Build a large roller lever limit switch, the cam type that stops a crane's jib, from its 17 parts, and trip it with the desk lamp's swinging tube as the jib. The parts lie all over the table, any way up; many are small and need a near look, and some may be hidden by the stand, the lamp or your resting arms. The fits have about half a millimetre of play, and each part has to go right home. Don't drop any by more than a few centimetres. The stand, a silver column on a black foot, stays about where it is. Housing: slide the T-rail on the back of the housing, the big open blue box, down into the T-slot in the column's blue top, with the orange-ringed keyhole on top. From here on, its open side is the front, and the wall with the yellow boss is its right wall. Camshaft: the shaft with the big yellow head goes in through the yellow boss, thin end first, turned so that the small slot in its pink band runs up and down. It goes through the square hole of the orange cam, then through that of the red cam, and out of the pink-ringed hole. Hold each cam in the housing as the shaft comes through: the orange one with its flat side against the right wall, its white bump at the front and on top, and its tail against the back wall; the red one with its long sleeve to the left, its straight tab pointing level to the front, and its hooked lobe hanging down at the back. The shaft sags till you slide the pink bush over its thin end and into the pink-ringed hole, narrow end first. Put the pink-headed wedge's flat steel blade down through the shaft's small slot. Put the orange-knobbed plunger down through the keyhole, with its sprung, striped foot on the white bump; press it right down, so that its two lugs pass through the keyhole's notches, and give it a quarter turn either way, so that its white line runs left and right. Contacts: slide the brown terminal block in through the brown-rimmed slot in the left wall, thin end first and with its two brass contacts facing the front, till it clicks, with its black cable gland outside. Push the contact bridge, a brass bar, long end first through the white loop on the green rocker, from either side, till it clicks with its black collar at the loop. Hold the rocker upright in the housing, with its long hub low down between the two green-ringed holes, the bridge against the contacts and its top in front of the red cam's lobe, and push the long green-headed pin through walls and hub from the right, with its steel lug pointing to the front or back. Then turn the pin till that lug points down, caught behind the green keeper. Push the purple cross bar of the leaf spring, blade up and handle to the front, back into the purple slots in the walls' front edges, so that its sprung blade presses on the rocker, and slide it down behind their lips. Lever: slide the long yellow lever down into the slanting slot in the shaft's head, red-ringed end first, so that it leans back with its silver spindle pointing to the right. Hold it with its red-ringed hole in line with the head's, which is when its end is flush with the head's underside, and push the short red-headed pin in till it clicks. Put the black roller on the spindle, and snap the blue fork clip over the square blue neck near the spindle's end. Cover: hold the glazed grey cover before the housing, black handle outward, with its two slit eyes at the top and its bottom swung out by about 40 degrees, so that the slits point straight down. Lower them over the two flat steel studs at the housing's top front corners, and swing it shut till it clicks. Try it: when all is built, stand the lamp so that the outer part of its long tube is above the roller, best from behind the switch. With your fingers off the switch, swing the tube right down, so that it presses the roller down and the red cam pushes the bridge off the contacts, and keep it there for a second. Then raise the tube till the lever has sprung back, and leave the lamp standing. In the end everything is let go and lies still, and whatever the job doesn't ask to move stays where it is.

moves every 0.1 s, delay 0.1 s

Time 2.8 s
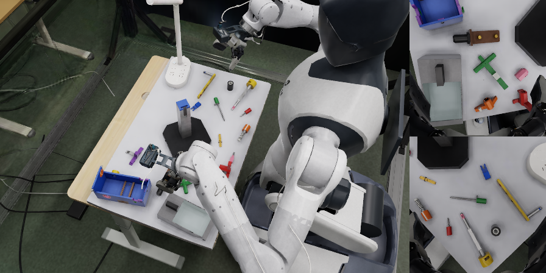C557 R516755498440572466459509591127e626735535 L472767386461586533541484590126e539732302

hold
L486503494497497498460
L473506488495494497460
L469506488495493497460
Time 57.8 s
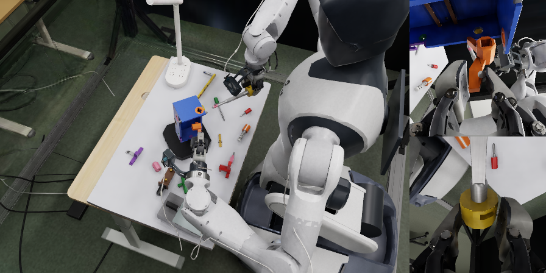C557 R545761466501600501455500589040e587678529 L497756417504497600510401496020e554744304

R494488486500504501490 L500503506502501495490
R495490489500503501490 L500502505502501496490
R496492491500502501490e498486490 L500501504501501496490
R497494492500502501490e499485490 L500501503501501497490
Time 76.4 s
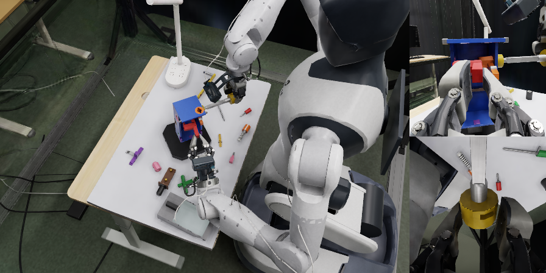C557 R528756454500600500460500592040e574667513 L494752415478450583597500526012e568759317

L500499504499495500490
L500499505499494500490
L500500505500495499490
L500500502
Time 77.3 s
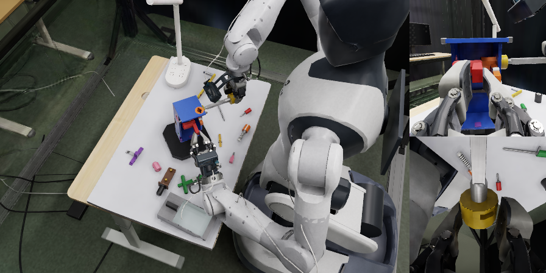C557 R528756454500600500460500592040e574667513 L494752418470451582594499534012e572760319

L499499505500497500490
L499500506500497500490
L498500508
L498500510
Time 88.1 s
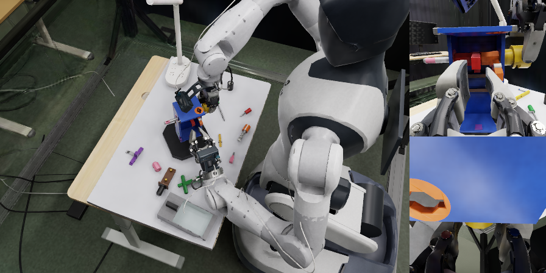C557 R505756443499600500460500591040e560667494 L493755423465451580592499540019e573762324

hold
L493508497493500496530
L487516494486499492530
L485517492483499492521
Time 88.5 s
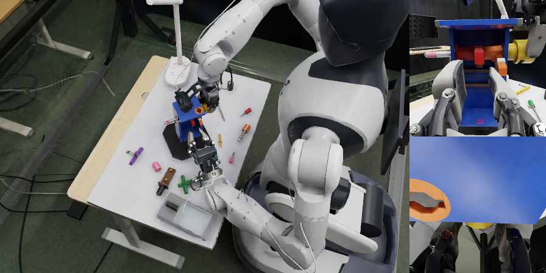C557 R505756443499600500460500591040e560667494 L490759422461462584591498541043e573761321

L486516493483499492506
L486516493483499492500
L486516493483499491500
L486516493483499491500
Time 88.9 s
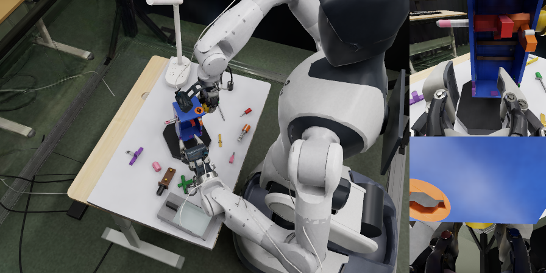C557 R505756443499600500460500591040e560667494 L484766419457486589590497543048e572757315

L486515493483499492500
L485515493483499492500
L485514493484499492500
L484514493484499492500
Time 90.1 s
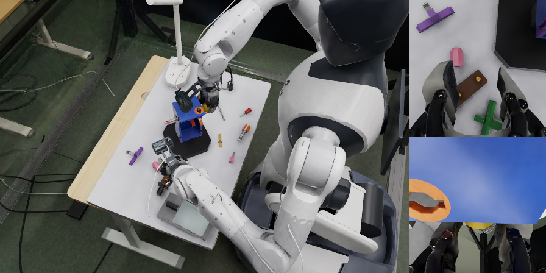C557 R505756443499600500460500591040e560667494 L466791409464568564586498551048e548752315

L491507500492499496500
L492512498490499494500e484503516
L491510499490500494500
L495504501495500497500
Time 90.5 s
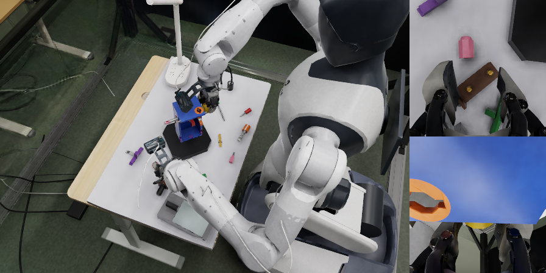C557 R505756443499600500460500591040e560667494 L463795407467577555585499553048e541752319

L496503501496500498500
L497506500495500497500
L496505501495500497500
L497505501495500497500
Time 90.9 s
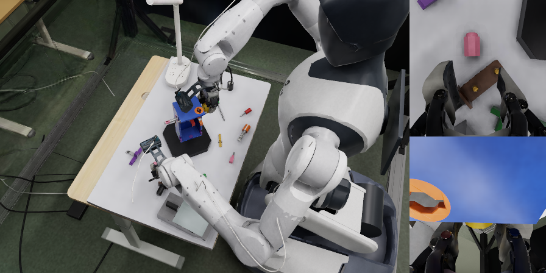C557 R505756443499600500460500591040e560667494 L460797406470582549585499553048e537752322

L497505501496500498500
L497505501496500498500
L498505500496500497500
L499502502
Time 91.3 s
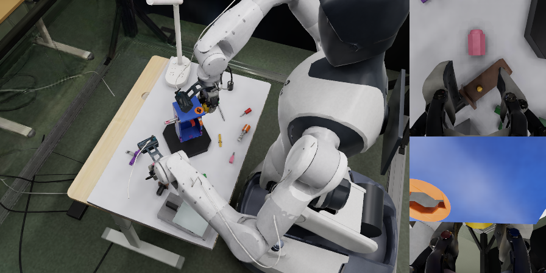C557 R505756443499600500460500591040e560667494 L459799405473586542584500554048e534752325

L500500503
L502500503
L502500502
L502500502
L502500502
L502500502
L501500502
L501500502
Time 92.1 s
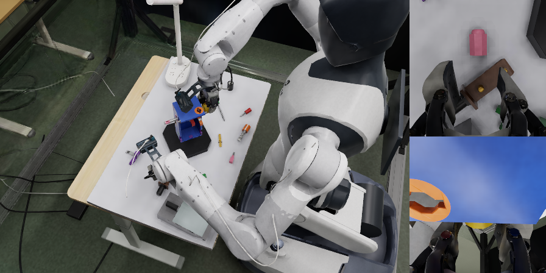C557 R505756443499600500460500591040e560667494 L459799405473587542584500554048e533752326

hold
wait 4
L497508504500500500492
L494516507500500500492
L494519508499500500494
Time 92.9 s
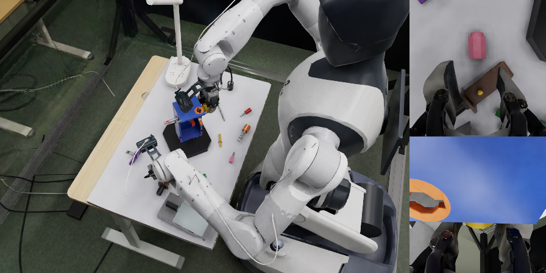C557 R505756443499600500460500591040e560667494 L458802407473587542584500554043e533752328

L495518508
L496514507
L497511505
L497506503
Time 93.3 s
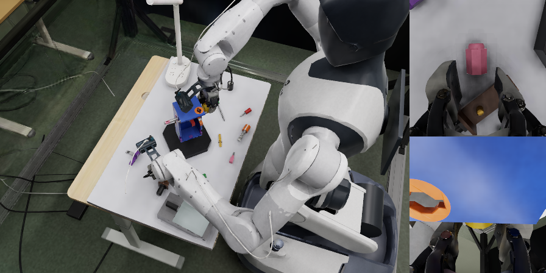C557 R505756443499600500460500591040e560667494 L456807410473587542584500554042e532753331

L498504502
L498502500
hold
L499500500500500500460
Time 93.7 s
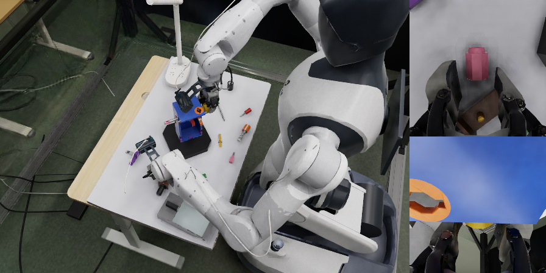C557 R505756443499600500460500591040e560667494 L456809410474587542584500554042e532754332

L499500500500500500460
L500500500501500500471
L500500500500500500476
L500500499500500500476
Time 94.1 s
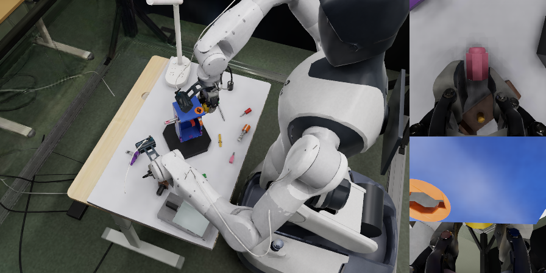C557 R505756443499600500460500591040e560667494 L456809411474587542585500553025e531753332

L499500499500500500476
L499496499
L499493499
L499482499
L498474498
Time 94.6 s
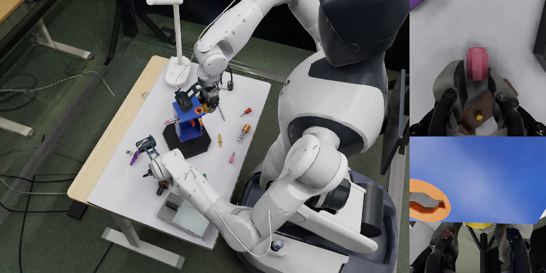C557 R505756443499600500460500591040e560667494 L457806411475587542585499553025e531753332

L496480499
L496492499
L499499498
L499500498
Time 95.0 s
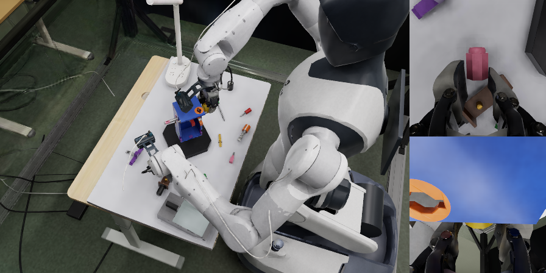C557 R505756443499600500460500591040e560667494 L456801411474587542585500553025e530752331

L499500498
L499500498
L499500498
L499500498
L499500498
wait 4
L502489497502505507490
L504478495504510513490
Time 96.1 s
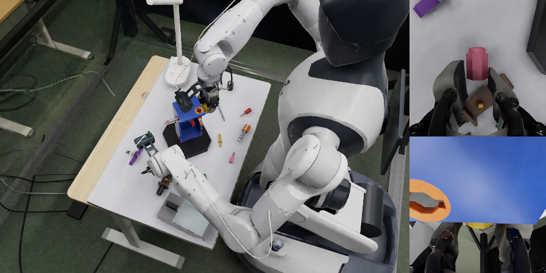C557 R505756443499600500460500591040e560667494 L456800410472585544586502551025e532752329

L506476494505512515490
L506479496505512515490
L505482496504512515490
L505484497504512515490
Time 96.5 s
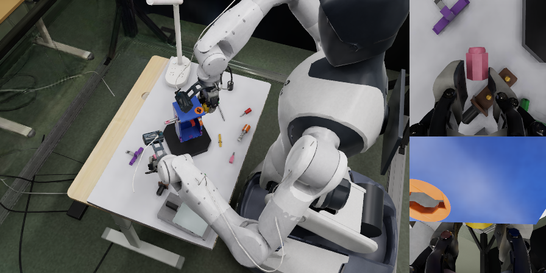C557 R505756443499600500460500591040e560667494 L457791409463576554591517538025e536749320

L505486498505512515490
L505487499505512514490
L504489499504512514490
L503489499504512514490
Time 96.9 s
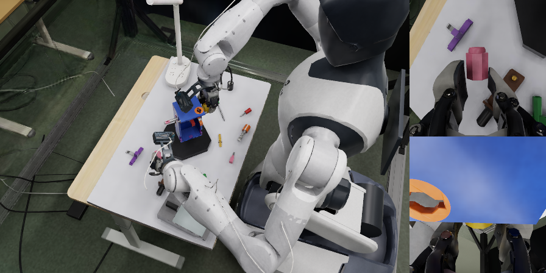C557 R505756443499600500460500591040e560667494 L458785409458562566591535524025e541746312

L504491500505512514490
L503491500505511514490
L502493500504511514490
L501493501504512515490
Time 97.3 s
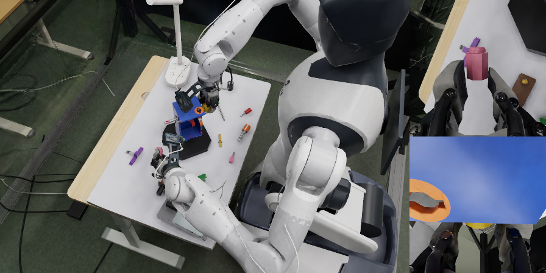C557 R505756443499600500460500591040e560667494 L459780409459548578584553512025e543743307

L501495502504512514490
L501495502504511514490
L500493503505511514490
L500493504505512514490
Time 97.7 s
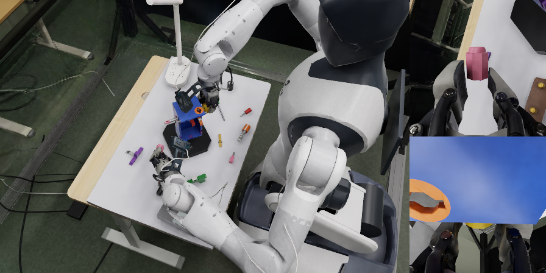C557 R505756443499600500460500591040e560667494 L460776411464533587572570503025e542741306

L498493504504512514490
L498492505504511515490
L497491507505511515490
L498491508505512514490
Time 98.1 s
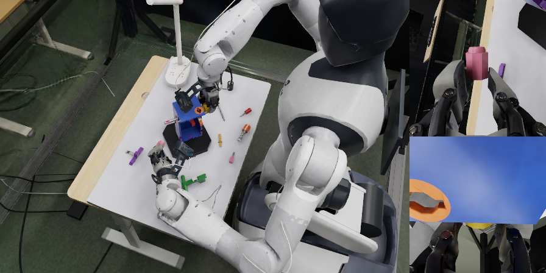C557 R505756443499600500460500591040e560667494 L460772412474521594555584497025e539741308

L496489508505512514490
L495488508505511515490
L494487509505511515490
L495486510505512514490
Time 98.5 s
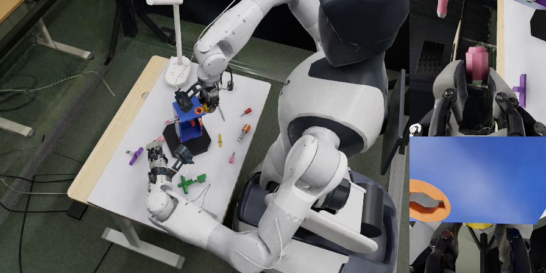C557 R505756443499600500460500591040e560667494 L459767415488509599534594495025e533742314

L493483512505512514490
L492481512505511515490
L491478514505511515490
L490476515505512515490
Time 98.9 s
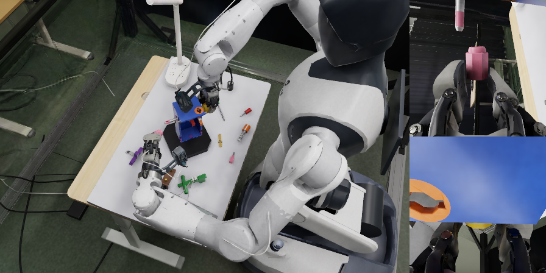C557 R505756443499600500460500591040e560667494 L458760419504501600513599498025e525742323

L495484512504507509490
L500494507
L505501504
L506501503
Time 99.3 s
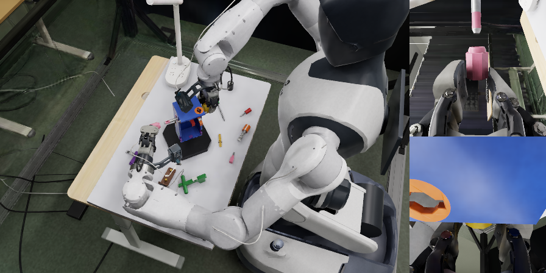C557 R505756443499600500460500591040e560667494 L456755423512498599502600502025e520741329

L504501502
L502501501
hold
hold
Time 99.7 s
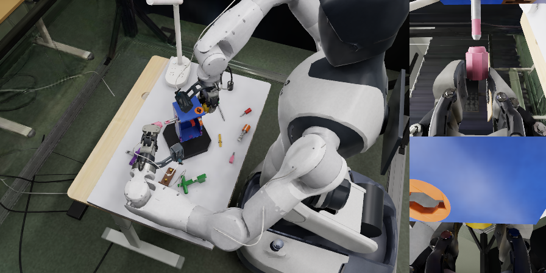C557 R505756443499600500460500591040e560667494 L458755423512498599502600502025e520741329

hold
L502500501
L505500503499500500490
L504500502
L504500501
L503501501
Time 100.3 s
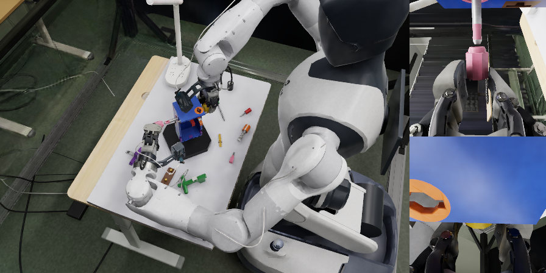C557 R505756443499600500460500591040e560667494 L459755424512498599502600501025e521741328

L503501502
L503501501
L503501501
L503501501
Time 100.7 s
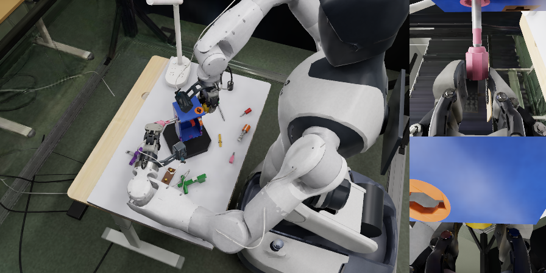C557 R505756443499600500460500591040e560667494 L460755425512499599502600501025e521741327

L503500502
L504500501
L503501501
hold
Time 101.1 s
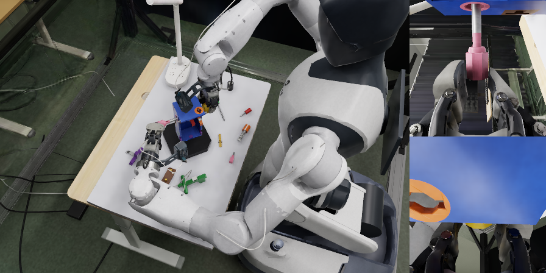C557 R505756443499600499460500592040e560667494 L461755425512499599502600501025e522742326

hold
hold
L503500502500501500507
L506500504
L509499505
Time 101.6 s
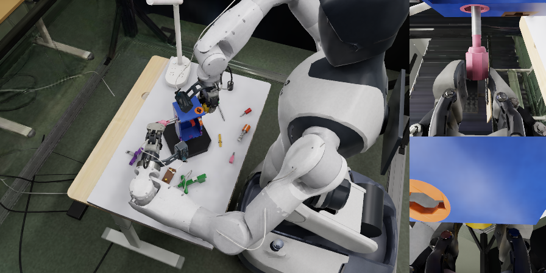C557 R505756443499600499460500592040e560667494 L462755426513499599502600501025e522742326

L510500505
L510499504
L510499504
L509499504499501501500
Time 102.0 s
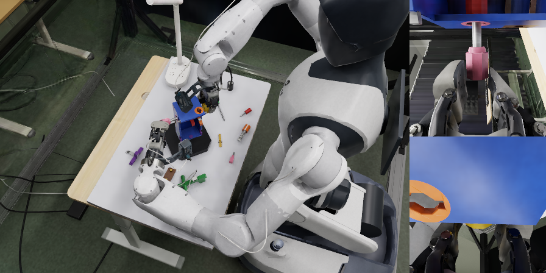C557 R505756443499600499460500591040e560667494 L465755427513499599503600501025e524742325

L509499505
L509499505
L509499505
L506499503
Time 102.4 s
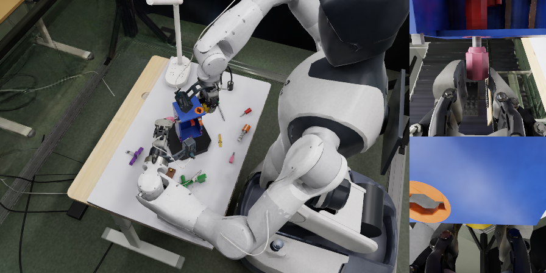C557 R505756443499600499460500591040e560667494 L469754429513500599502600500025e525742323

L505500502
L504500501
L504500501
L503500501
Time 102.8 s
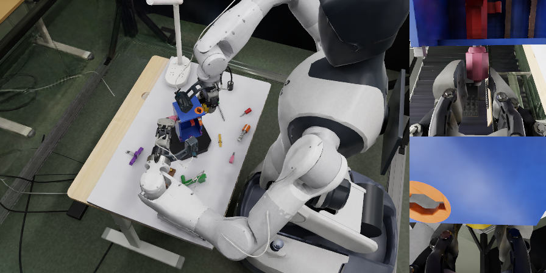C557 R505756443499600499460500591040e560667494 L470754430514499599502600500025e526743322

L504500501
L504500501
L504500502
L504500502
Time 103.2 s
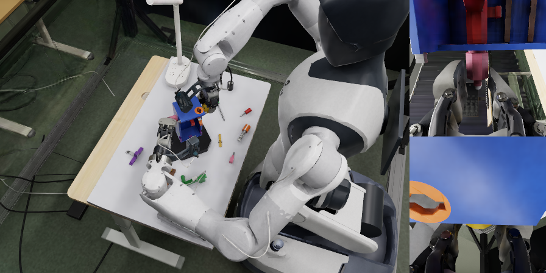C557 R505756443499600499460500591040e560667494 L471754430513499599502600500025e526743322

L503500501
L502500501
hold
hold
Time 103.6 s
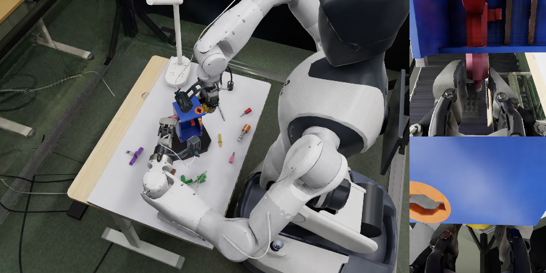C557 R505756443499600499460500591040e560667494 L472754430513499599502600500025e526743322

L501500500500501500514
L501500500500501500512
L500500500500500500509
hold
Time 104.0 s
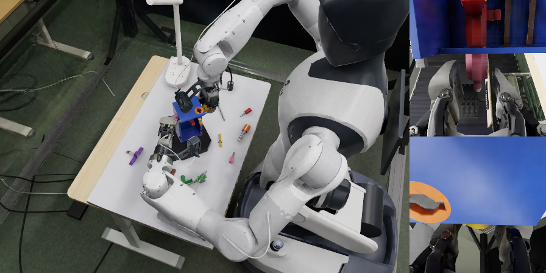C557 R505756443499600499460500591040e560667494 L472755430514500599502600500036e526743322

hold
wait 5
R500500501500500500514
R500500501500500500512
R502500501500501499508
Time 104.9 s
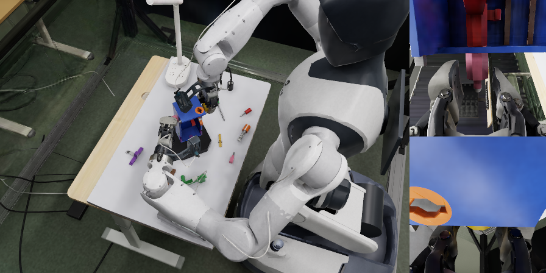C557 R504756443498600499459500591047e560667494 L472755430514500599502600500036e526743322

R502500501
R502501501
R503501501
R504501501
